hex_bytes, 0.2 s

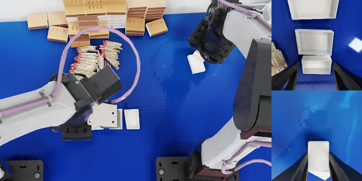R 267 828 323, 7 99 11, 80 0 -60, 34. L -56 834 131, -1 100 -1, 2 -1 -100, 62. Camera 852, 10 97 24, 99 -10 0

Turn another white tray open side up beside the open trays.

8117BC7428E77BB7EEB0C8268107347ED8897D2482
